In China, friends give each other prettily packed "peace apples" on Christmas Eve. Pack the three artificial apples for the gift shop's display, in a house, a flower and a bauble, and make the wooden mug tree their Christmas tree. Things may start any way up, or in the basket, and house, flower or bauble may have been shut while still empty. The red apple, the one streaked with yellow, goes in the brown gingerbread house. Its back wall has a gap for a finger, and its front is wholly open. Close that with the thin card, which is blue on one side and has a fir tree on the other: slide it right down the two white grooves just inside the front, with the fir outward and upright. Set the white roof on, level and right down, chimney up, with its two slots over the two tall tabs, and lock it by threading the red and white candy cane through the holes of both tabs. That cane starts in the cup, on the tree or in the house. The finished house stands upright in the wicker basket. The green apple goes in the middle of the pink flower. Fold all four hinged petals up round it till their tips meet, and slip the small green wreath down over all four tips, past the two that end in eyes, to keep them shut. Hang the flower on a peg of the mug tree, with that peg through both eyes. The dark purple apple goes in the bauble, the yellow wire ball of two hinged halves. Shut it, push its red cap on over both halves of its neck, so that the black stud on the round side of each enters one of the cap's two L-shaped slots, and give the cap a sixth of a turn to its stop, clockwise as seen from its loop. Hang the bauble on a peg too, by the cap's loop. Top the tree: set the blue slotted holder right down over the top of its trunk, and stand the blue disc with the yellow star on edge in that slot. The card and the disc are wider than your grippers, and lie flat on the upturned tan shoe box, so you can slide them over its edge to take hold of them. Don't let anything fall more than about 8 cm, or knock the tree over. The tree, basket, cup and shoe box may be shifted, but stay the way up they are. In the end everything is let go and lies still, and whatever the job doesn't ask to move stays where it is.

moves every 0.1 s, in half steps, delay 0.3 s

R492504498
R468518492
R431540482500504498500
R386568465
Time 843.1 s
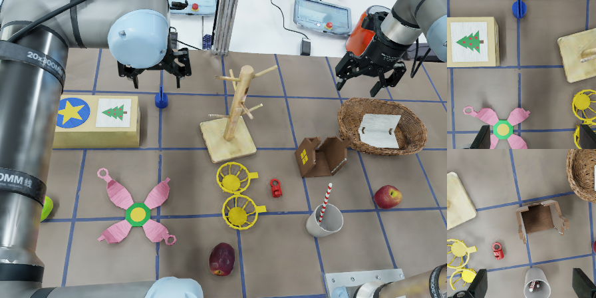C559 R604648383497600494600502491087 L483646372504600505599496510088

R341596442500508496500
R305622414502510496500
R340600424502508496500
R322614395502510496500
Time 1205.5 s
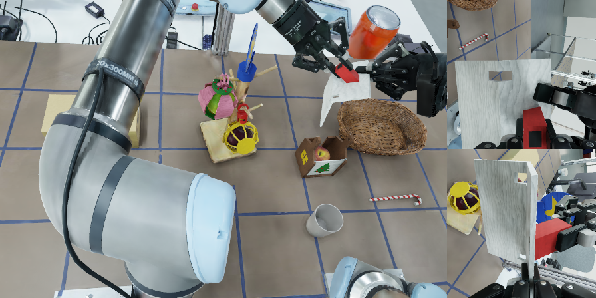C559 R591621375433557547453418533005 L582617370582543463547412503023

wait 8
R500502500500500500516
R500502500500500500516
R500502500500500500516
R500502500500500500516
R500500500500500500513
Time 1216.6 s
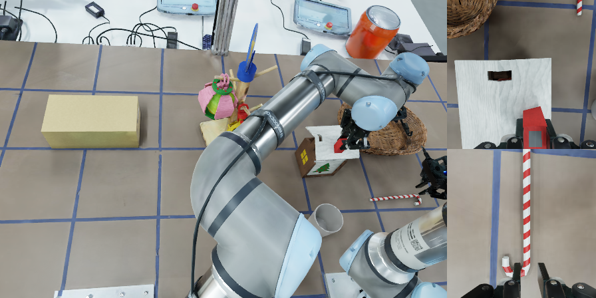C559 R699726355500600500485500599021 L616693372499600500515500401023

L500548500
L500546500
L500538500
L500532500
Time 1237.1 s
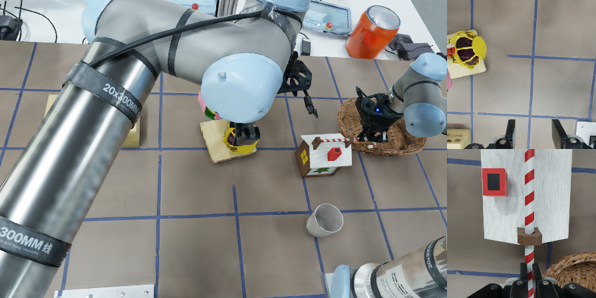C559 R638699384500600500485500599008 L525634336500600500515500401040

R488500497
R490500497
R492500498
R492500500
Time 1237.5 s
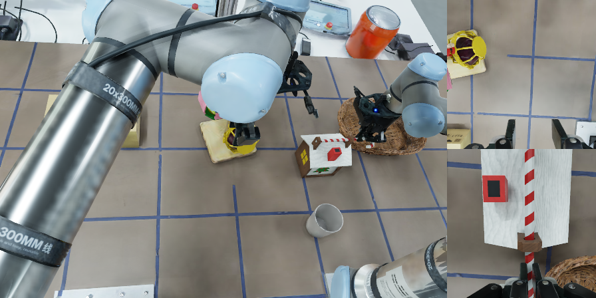C559 R636699384500600500485500599008 L525634336500600500515500401040

R492500500
R492500500
R494500500
R494500500
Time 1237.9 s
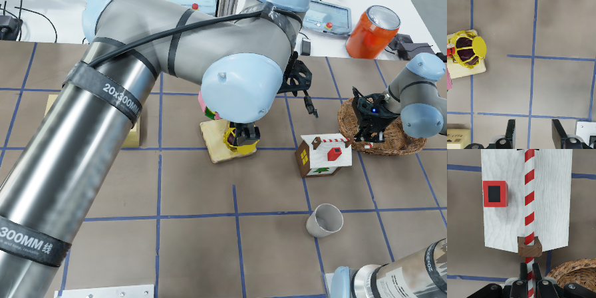C559 R635699383500600500485500599008 L525634336500600500515500401040

R494500498
R494500498
R494500498
R494500500
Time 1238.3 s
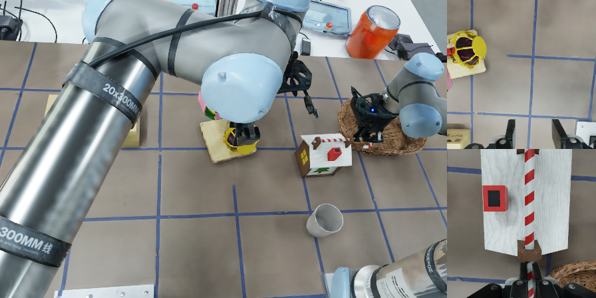C559 R634699383500600500485500599008 L525634336500600500515500401040

R494500500
hold
hold
hold
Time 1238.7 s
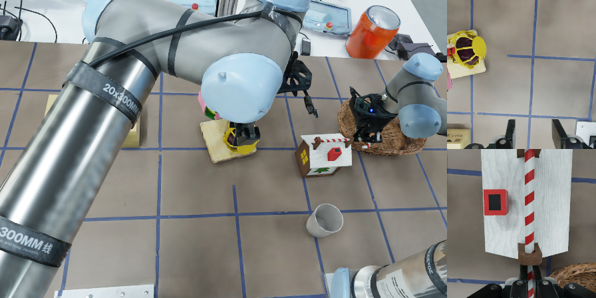C559 R633699383500600500485500599008 L525634336500600500515500401040

hold
hold
R502500500500500498515
R502500500500500498515
R502500500500500500515
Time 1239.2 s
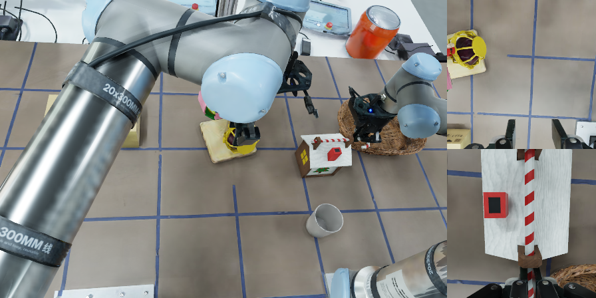C559 R633699383500600500485500599008 L525634336500600500515500401040

R500500500500500500515
R500500500500500500513
hold
hold
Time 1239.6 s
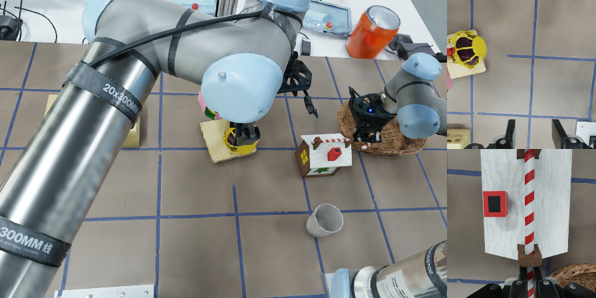C559 R633699383500600500485500599023 L525634336500600500515500401040

hold
hold
hold
hold
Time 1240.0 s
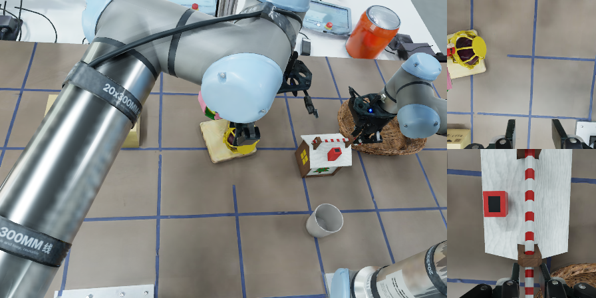C559 R633699383500600500485500599023 L525634336500600500515500401040

hold
R500488500
R500476500
R498464500
R500454500
R498460500
R492464500
R488470499
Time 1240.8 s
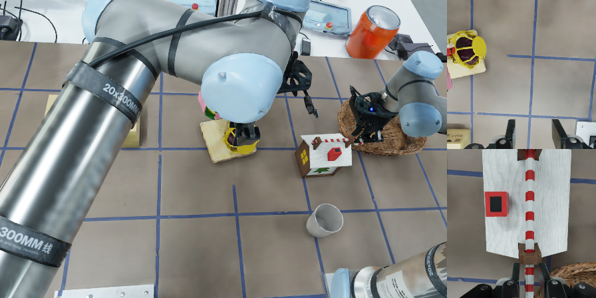C559 R633696383500600500485500599023 L525634336500600500515500401040

R476478499
R466484498
R460490498
R458494498
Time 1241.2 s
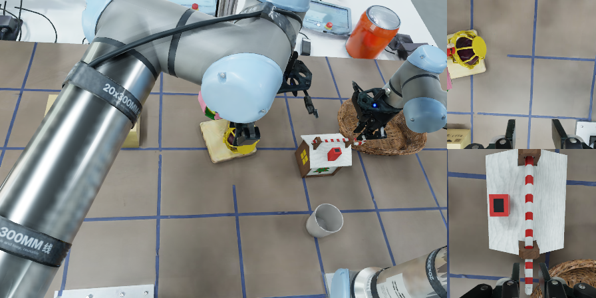C559 R632693383500600500485500599023 L525634336500600500515500401040

R460496496
R462496496
R468496496
R470496498
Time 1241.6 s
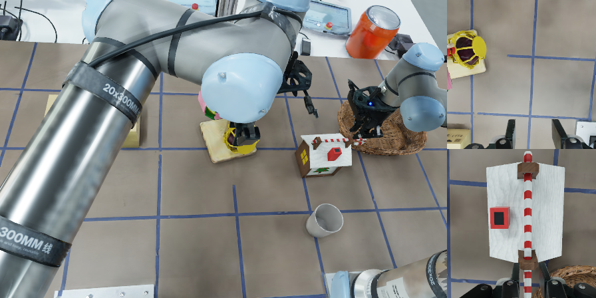C559 R627692382500600500485500599023 L525634336500600500515500401040

R474496498
R476498499
R478498499
R478498499
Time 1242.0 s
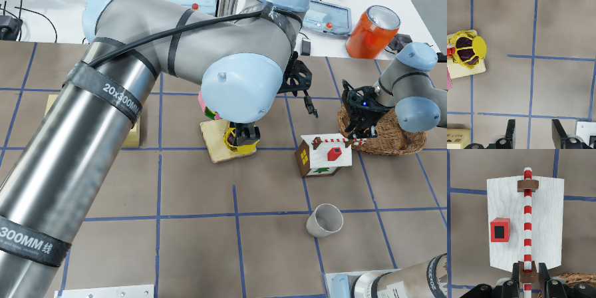C559 R623692382500600500485500599023 L525634336500600500515500401040

R480498499
R482500499
R484500499
R486500499
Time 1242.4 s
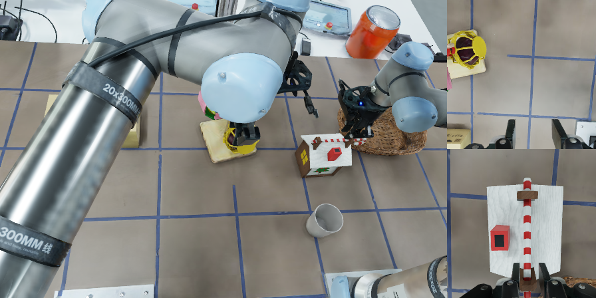C559 R621691382500600500485500599023 L525634336500600500515500401040

R486500499
R488500499
R490500501
R490500501
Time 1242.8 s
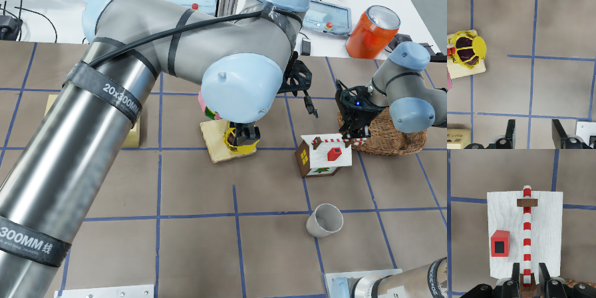C559 R619691381500600500485500599023 L525634336500600500515500401040

R492500502
R492500502
R492500502
R492500502
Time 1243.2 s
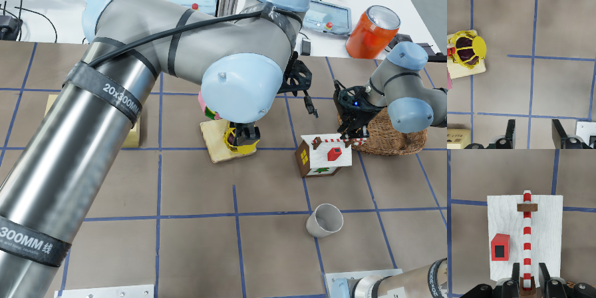C559 R618691381500600500485500599023 L525634336500600500515500401040

R490498501
R490498501
R490498499
R492500500
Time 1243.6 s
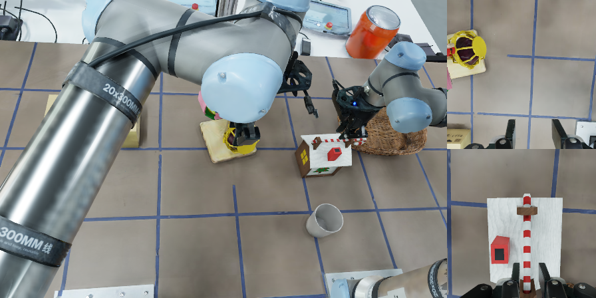C559 R616691381500600500485500599023 L525634336500600500515500401040

R494500500
R496500500
hold
hold
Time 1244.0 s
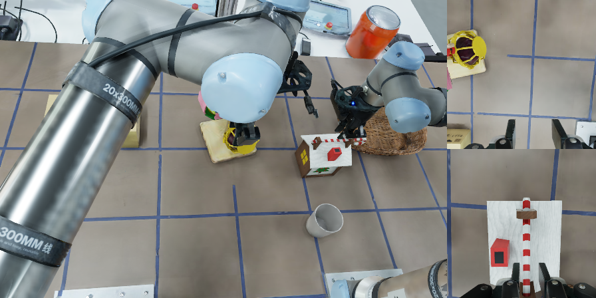C559 R615691381500600500485500599023 L525634336500600500515500401040

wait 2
R498512500
R498524500
R496534500
R496538498
R496542498
R498544498
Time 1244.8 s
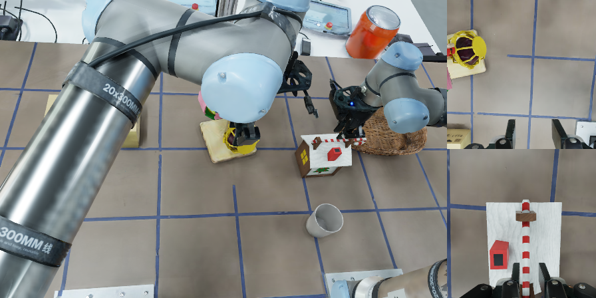C559 R615693381500600500485500599023 L525634336500600500515500401040

R498544496
R500534498498500500477
R500524498498500500477
R500514498500500500477
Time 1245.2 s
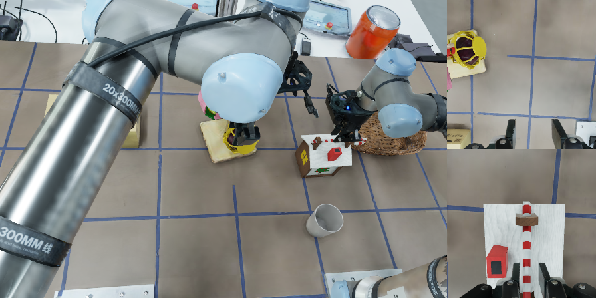C559 R615698381500600500485500599023 L525634336500600500515500401040

R500508498
R500506498500500500484
R500504498500500500491
R500504496498500500491
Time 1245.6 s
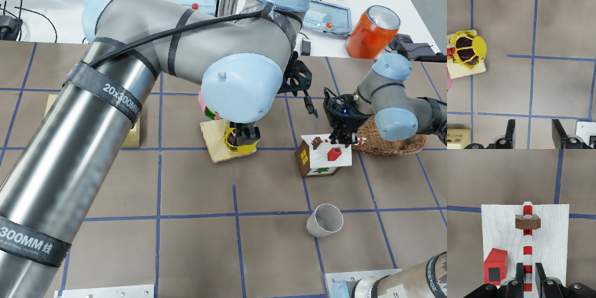C559 R615700381500600500485500599008 L525634336500600500515500401040

R500504496498500500491
R500504496
R500504496
R500504498
R500504498
R500494498
R500484498
R500472498
R500460500
R500460500
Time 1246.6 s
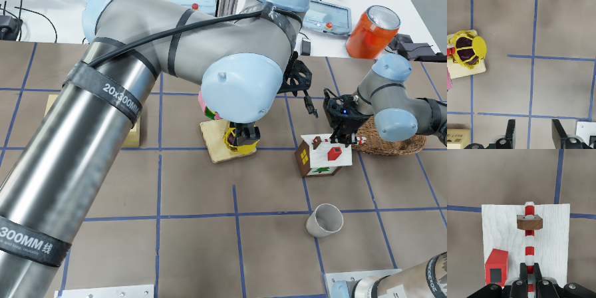C559 R615700381501600500485500599008 L525634336500600500515500401040

R500456502
R500454502
R500452502
R500448502
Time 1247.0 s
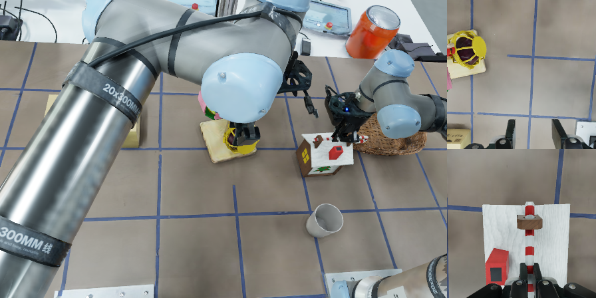C559 R615697381501600499485501599008 L525634336500600500515500401040

R500446500
R500446500
R500448500
R500448500
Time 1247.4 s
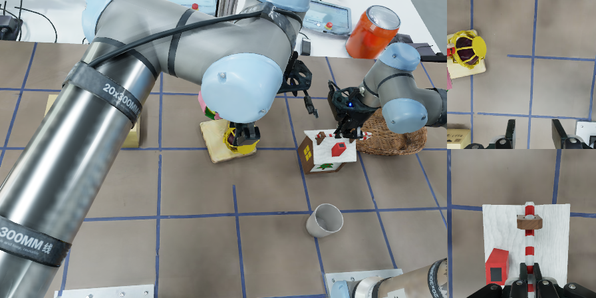C559 R615690381501600499485501599008 L525634336500600500515500401040

R500448500
R500446500
R500446500
R500446500
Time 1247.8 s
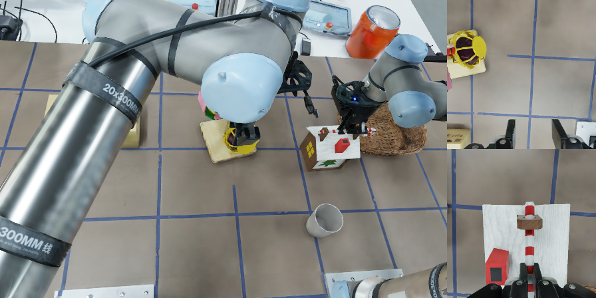C559 R615685381501600499485501599008 L525634336500600500515500401040

R500444500
R500448500
R500458500
R500472500
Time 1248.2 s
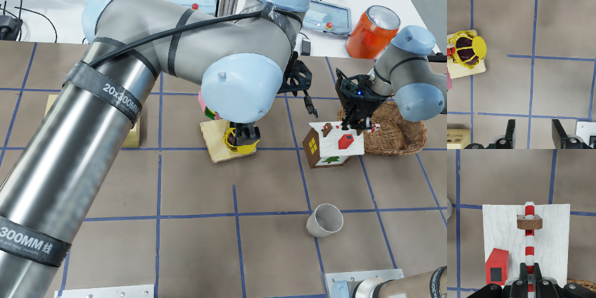C559 R615679381501600499485501599008 L525634336500600500515500401040

R500482500
R500488500
R500492502
R500494502
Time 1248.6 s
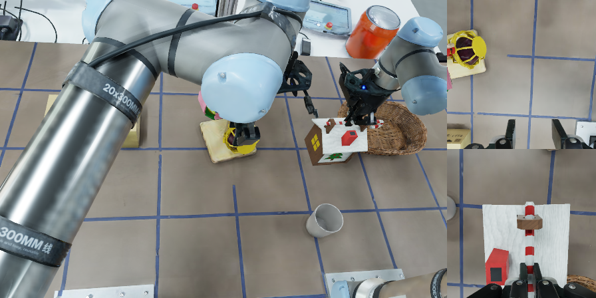C559 R615676381501600499485501599008 L525634336500600500515500401040

R500494500
R500496500
hold
hold
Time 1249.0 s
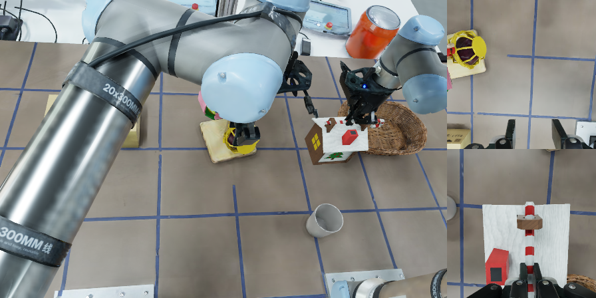C559 R615675381500600500485500599008 L525634336500600500515500401040

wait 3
R523498523
R583490579
R675484649
R664488638
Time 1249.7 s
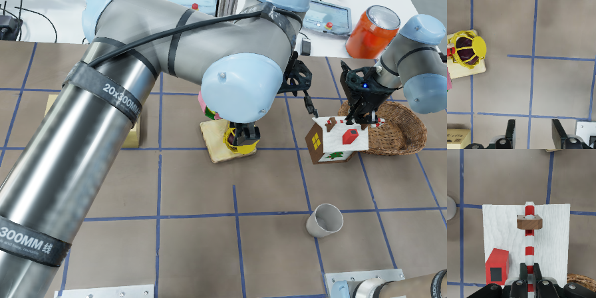C559 R615674381500600500485500599008 L525634336500600500515500401040

R746490673
R695496630
R762502642
R704504602
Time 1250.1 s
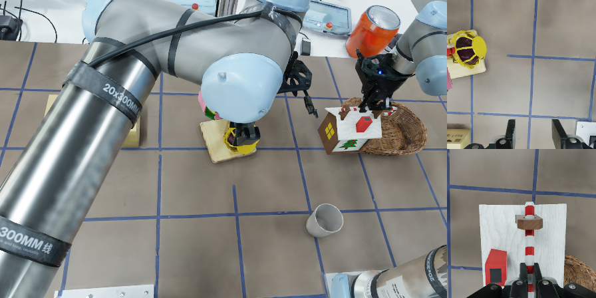C559 R632672396500600500485500599008 L525634336500600500515500401040

R740510600
R714512579
R663512556
R608510534
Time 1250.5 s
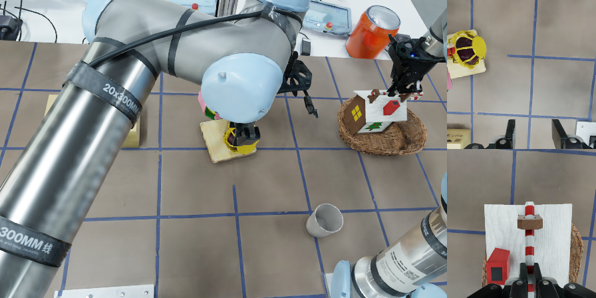C559 R659672412500600500485500599008 L525634336500600500515500401040

R559508518
R530504508
R514504503
R506502502
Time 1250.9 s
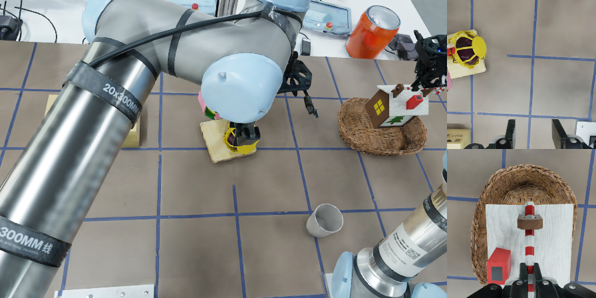C559 R679673418501600500485500599008 L525634336500600500515500401040

hold
R496500500
R494500500
R494500498
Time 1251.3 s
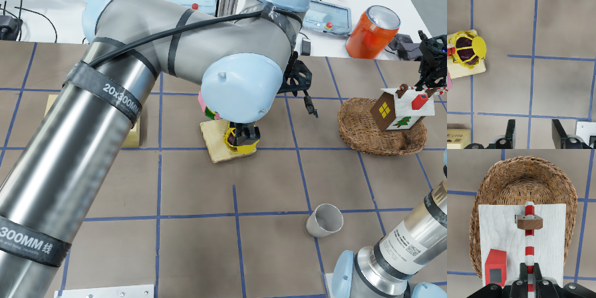C559 R681673419500600500485500599008 L525634336500600500515500401040

R494500498
R496500498
hold
hold
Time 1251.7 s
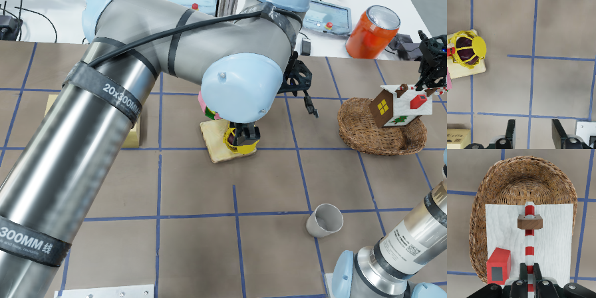C559 R680674419500600500485500599008 L525634336500600500515500401040

hold
hold
R502512500
R502524500
